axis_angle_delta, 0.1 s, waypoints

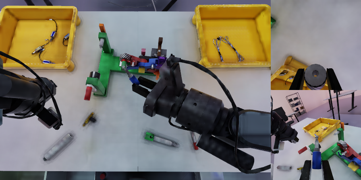R 272 -2 231, 49 84 -24, 78 -54 -32, 16. L 255 302 137, 18 17 -97, -69 73 0, 36. Camera 143 3 602, 29 0 -96, 1 -100 0

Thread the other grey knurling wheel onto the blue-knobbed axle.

right position: -1.5 4.5 1.0; rotation: 0.68 0.67 -0.31 13.1; gripper: 0.0
left position: -0.1 0.0 0.0; rotation: 0.51 -0.85 0.11 0.2; gripper: 0.0
